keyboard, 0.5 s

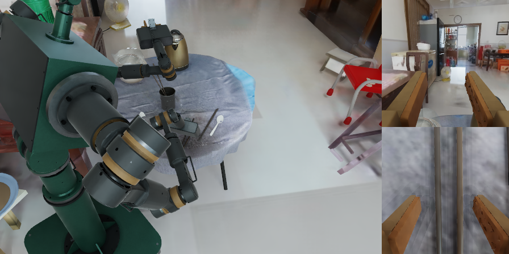R -16 904 912, 17 85 51, 94 1 -33, 40. L -191 515 1236, -31 -21 93, 95 0 32, 29. Camera 926, 0 69 73, 100 0 0

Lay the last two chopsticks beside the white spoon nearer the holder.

R> d1 f3 q1 x1
